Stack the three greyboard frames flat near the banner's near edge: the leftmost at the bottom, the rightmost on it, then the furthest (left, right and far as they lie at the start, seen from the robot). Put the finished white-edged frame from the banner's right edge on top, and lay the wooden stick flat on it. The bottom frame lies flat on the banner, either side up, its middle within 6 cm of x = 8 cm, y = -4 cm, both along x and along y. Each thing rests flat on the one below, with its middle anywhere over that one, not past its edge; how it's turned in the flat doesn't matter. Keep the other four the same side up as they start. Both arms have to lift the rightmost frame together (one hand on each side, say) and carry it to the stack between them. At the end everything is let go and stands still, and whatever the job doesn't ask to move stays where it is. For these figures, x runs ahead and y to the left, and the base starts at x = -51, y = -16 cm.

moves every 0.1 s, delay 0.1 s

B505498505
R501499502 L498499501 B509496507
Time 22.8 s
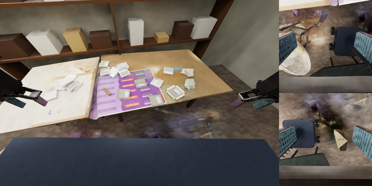C552 R616593304497600501600503498086 L384593303503600502600497508086 E500552

R501499502 L498499501 B514494509
B517492511
B518492511
B518491511
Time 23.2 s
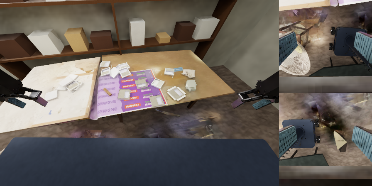C552 R615595304497600501600503497086 L383595304503600502600497508086 E500552

B517491511
B517491511
B517491511
B518492511
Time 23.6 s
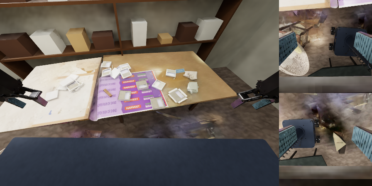C553 R615595302497600501600503496086 L383595305503600502600497506086 E500552

B518492511
B518492511
B518491511
B517491511
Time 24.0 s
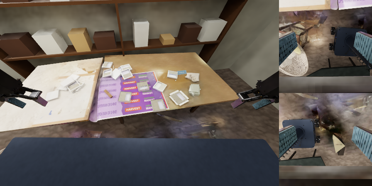C553 R618595303497600501600503497086 L387595304503600502600497507086 E500552

B517491511
B517491511
B517491511
B518491511
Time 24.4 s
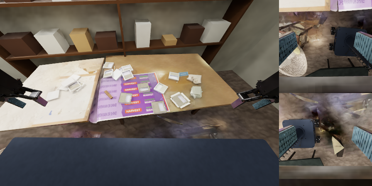C552 R616593303497600501600503497086 L384592304503600502600497508086 E500552

B518491511
B518491511
B518491511
B517492511
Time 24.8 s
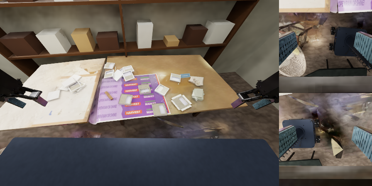C552 R618597309497600501600503497086 L386597310503600502600497507086 E500552

B517492511
B517492511
B517491511
B518491512
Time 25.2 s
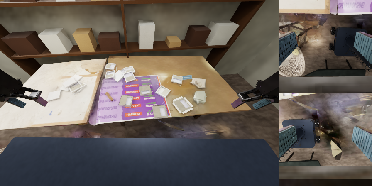C552 R615594302497600501600503496086 L383594306503600502600497506086 E500552

B518491512
B518491511
B518491511
B517491511
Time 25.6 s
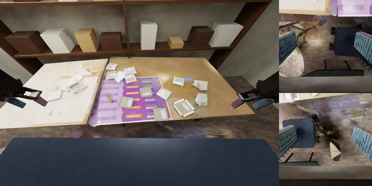C552 R617595304497600501600503497086 L385594305503600502600497507086 E500552

B517491511
B517491511
B517491511
B518491511
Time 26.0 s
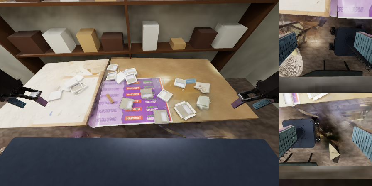C552 R617594302497600501600503497086 L386594303503600502600497507086 E500552

B518491511
B518491511
B518491511
B517492511
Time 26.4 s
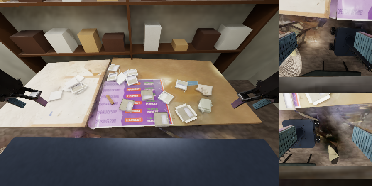C552 R613594305497600501600503497086 L382594305503600502600497508086 E500552

B517492511
B517492511
B517491511
B517491511
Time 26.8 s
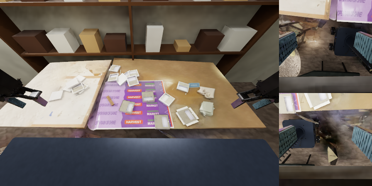C553 R616596303497600501600503497086 L385595304503600502600497507086 E500552

B517491512
B518491512
B518491511
B518491511
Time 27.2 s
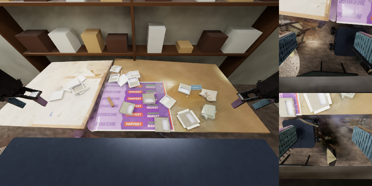C553 R615594301497600501600503498086 L383594300503600502600497508086 E500552

B518491511
B517491511
B517491511
B517491511
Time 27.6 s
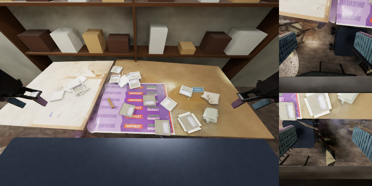C552 R614595304497600501600503497086 L383594305503600502600497508086 E500552

B517491511
B517491511
B517491512
B517491512
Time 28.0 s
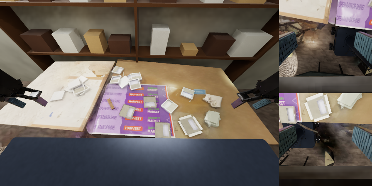C553 R614596303497600501600503498086 L382596301503600502600497509086 E500552

B517491511
B518491511
B518491511
B518491511
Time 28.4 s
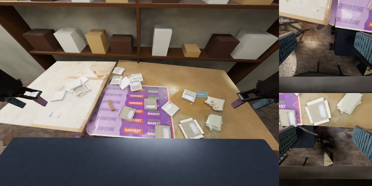C553 R620598301497600501600503498086 L389597300503600502600497508086 E500552

B517491511
B517491511
B517491511
B517491512
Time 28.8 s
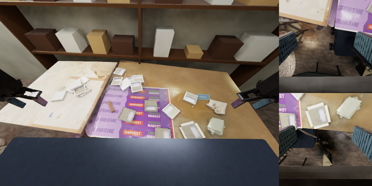C552 R613593306497600501600503498086 L382593304503600502600497508086 E500552

B517491511
B517491511
B517491511
B518491511
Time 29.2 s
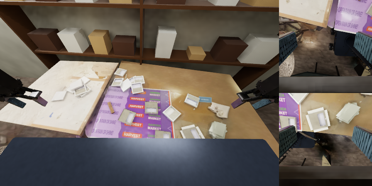C552 R617595302497600501600503497086 L385595304503600502600497507086 E500552

B518491511
B513493508
B508495506
hold
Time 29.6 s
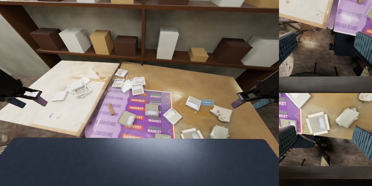C552 R617596302497600501600503498086 L385595301503600502600497508086 E500552

hold
hold
hold
hold
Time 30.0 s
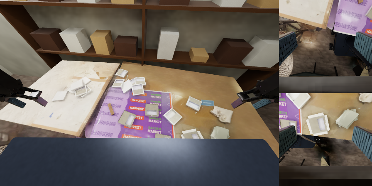C552 R612597301497600501600503496086 L381596304503600502600497507086 E500552

R499504507500502499460 L502505506501501500460
R497508514500503498460 L505509513501501500460
R493516527501505496460 L509518524502502500460
R489523537502507495460 L512526532503503501460
R482531545503508494463 L516534537503505501463
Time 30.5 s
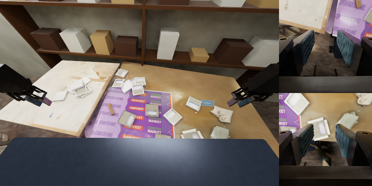C552 R610601310501600502599500489030 L383601311503600505600497505031 E500552

R476538548503508494477 L519539540504506500477
R468543545504506496495 L521542538504506500495
R464544541504505497500 L523543535504507500500
R460545535503504499500 L524543530504507499500
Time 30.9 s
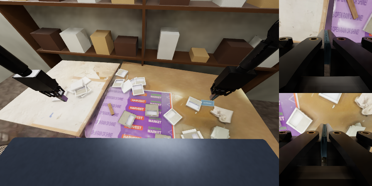C552 R599617329508599508597494477000 L392618328503599511600497496000 E500552

R456546530504503500500 L525542526503507498500
R452547523504502501500 L526541522503507498500
R449546518503501502500 L528541520504507498500
R446545512502501504500 L529539515503508498500
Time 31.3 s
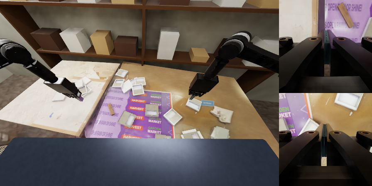C552 R581636342508599513596496471000 L403635338507598516599495486000 E500552

R444544508502501505500 L529538512503508497500
R442542502502501506500 L530537509503507497500
R440541498502501506500 L530536507503506497500
R439538493501500507500 L531534504503507496500
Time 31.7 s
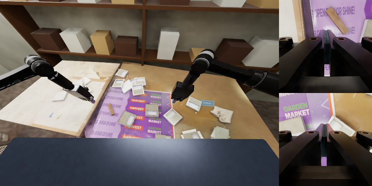C552 R558653345501599516595504468000 L415650343513597519597492475000 E500552

R439536489501500507500 L531533501502507496500
R438533484500501508500 L532531499502506495500
R437530481499500509500 L533530498503506495500
R437527477499500509500 L533528495503506495500
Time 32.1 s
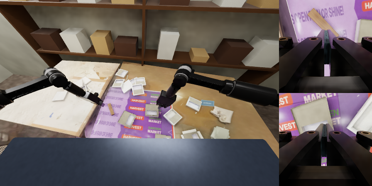C552 R532667341490598517593515467000 L428664344522595522593486466000 E500552

R437525474499501509500 L533527493502506495500
R437521471498501510500 L532525492502506495500
R438518469498501510500 L533523490502506495500
R447513472498500509500 L529519490502505495500
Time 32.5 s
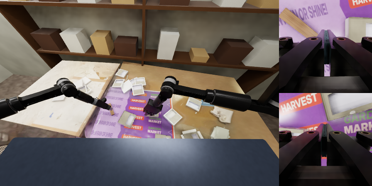C552 R506677330477596516589528464000 L442674341531592523589481458000 E500552

R455509474498500508500 L524516491501504496500
R469505482498501505500 L516510494501502497500
R480503487499500503500 L511506496
R491502494 L505503498
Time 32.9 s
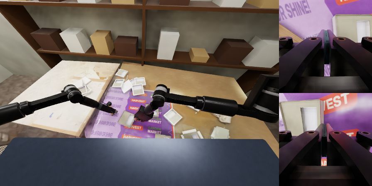C552 R490680321468594514586535463000 L450680338536590523585477453000 E500552

R497501498 L501501499
hold
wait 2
R502506500 L504507498
R504513500500499500500 L507514497
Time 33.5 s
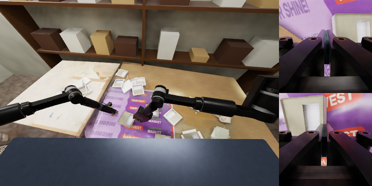C552 R488681320467593514586536463000 L451681338537590523585477453000 E500552

R503523500 L507523496
R501530500 L505529497
R496523501 L506522497
R492514501 L508514496
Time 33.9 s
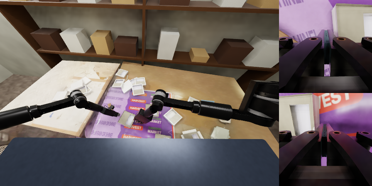C552 R489690321467593514586536463000 L454690336537590523585477453000 E500552

R491506502 L509506496
R491501502 L509502496
R492498502 L507499497
R494498502 L505498498
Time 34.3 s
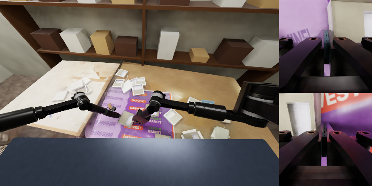C552 R486693322468594514586535463000 L456693336536590524586478453000 E500552

R495496502 L504497498
R494494502 L505495498
R496487502 L505487498
R497480501 L504480498
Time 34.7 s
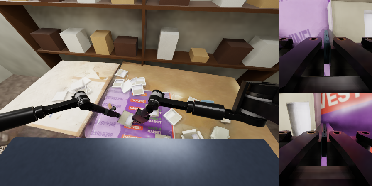C552 R486692322469594513586534463000 L456691336535591524586479454000 E500552

R497479501 L504480498
R497481501 L503482499
R497489501 L503489498
R497496502 L504496498
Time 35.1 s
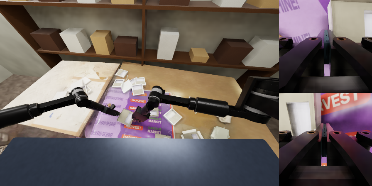C552 R486685322469594513586534463000 L456684336535591524586479454000 E500552

R497498501 L503499498
R497498501 L504499498
R497498501 L504499498
R497499500 L504499498
R496499500 L504499498
R497499501 L503499498
R499498495 L504498494
R500497490500501501500 L506498489500502498500
R502498479500503501500 L508498480500504498500
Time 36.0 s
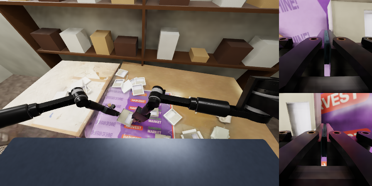C552 R486684321469594513586534462000 L456684335535590524586479453000 E500552

R504499471500504501500 L510498473499504499500
R506500462501504501500 L513499465499505500500
R508500456501505500500 L515500460500506499500
R506504461500504500500 L513505463500506499500
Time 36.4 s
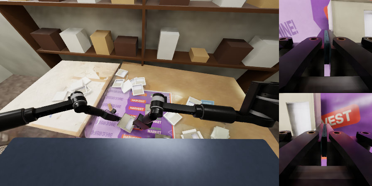C552 R489684307469594515583534456000 L460683323537590521582479447000 E500552

R504509469500503501500 L510509470499505500500
R502509480 L508508480499503500500
R501508487501501500500 L507507487
R500504495 L505503493
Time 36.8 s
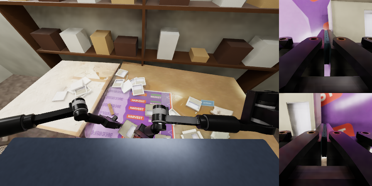C552 R491687296470594517581534452000 L463687313538591519580478444000 E500552

L503500496
R498499501 L502499498
R498499501 L503499498
R498499501 L503499498
R498499501 L503499498
R498499501 L503499498
R498499501 L502499498
R498504501 L502505499
R498509501 L503510499
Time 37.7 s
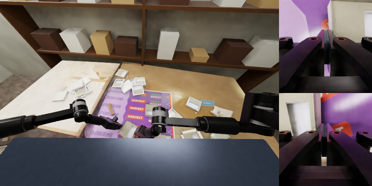C552 R491688295471594517581534452000 L463688312538591519579478443000 E500552

R498510500 L503510498
R498509500 L503508498
R498506500 L502506498
R499504500 L501504499
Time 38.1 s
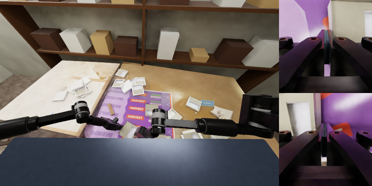C552 R491692295471594517581534452000 L463692312538591519579478443000 E500552

R502502499 L499502500
R504501497 L496500502
R507499496 L494499503
R509499495 L492499505
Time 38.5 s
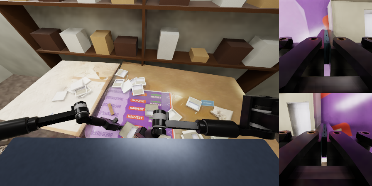C552 R491692294469593518581536453000 L463692312539590518579477443000 E500552

R506500497 L494500503
R502500499 L498500501
hold
hold
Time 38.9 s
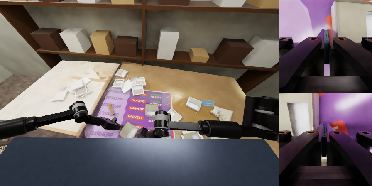C552 R493691293469593518581536453000 L462692313539590518579477443000 E500552

hold
R501493500 L499492501
R502486499 L498485501
R509474497499499501500 L502474500
R516466495498499501500 L505466498498499500500
R537479494494496501500 L526478489493496502500
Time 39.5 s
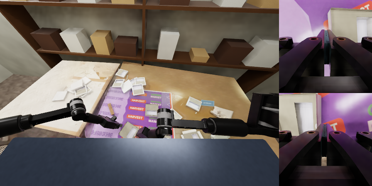C552 R495683292468593516581536453000 L462684313539590517579476443000 E500552

R554494491491492501500 L546494480489493503500
R563501491490492501500 L557499474488494502500
R562501489489492501500 L557499474488493502500
R562501490489493500500 L557499474487493502500
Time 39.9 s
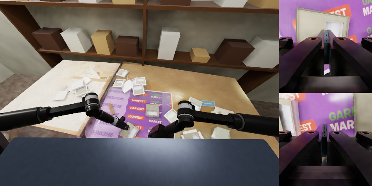C552 R517680286465594500586532460000 L480681304535594506585471457000 E500552

R562500490489493500500 L558499473487493501500
R561501489489492500500 L557499472487492501500
R560500489489492500500 L557499472487492501500
R553500491490493499500 L552499475488493500500
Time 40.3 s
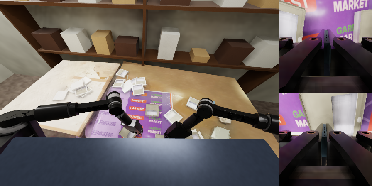C552 R541680281466592481591527469000 L503680293533594492591467474000 E500552

R546500492492494499500 L545499478490494499500
R531500494495496499500 L530500485493495499500
R520500496496498499500 L520500489495497500500
R509500498 L509500496
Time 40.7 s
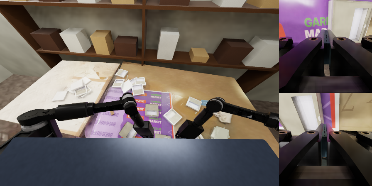C552 R558680278469590469594523473000 L518680286534592483592464486000 E500552

R502500500 L503499498
hold
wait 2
R499508500 L500508500
R498516501 L500517501
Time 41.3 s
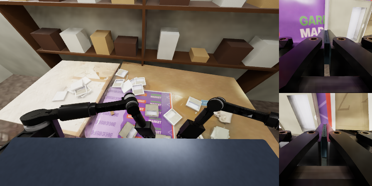C552 R559681278469589467594522474000 L520681285534592482592464487000 E500552

R496524501 L500525501
R495529501501499500500 L500529500
R492521501 L504521499
R490512501 L508512498
